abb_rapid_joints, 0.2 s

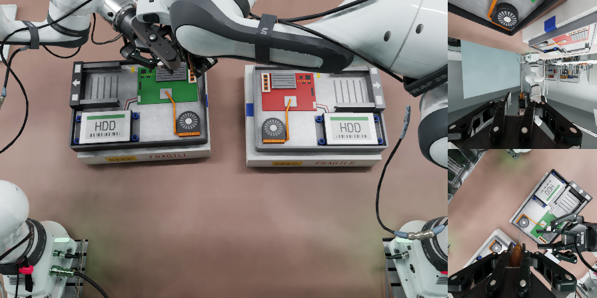R joints 43 34 24 -62 -12 94 -68, 368 87 349, -1 0 -100, 73 69 -1, 24. L joints 30 48 -58 -104 -40 95 -57, 408 138 310, -69 -73 -6, 73 -69 1, 40. Camera -95 19 1042, 35 0 -94, 0 -100 0
T_ROB_R: MoveAbsJ [43.3,34.2,23.8,-62.3,-12.1,93.7,-67.6], vmax, fine, tool0;
T_ROB_R: g_MoveTo 23.8;
T_ROB_L: MoveAbsJ [30.0,47.6,-57.6,-104.1,-39.7,95.0,-56.6], vmax, fine, tool0;
T_ROB_L: g_MoveTo 40.0;

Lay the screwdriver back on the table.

T_ROB_R: MoveAbsJ [44.0,33.1,22.1,-64.0,-11.1,95.2,-45.1], vmax, fine, tool0;
T_ROB_R: g_MoveTo 0.0;
T_ROB_L: MoveAbsJ [30.1,50.1,-55.6,-97.7,-37.4,88.0,-59.2], vmax, fine, tool0;
T_ROB_L: g_MoveTo 39.5;
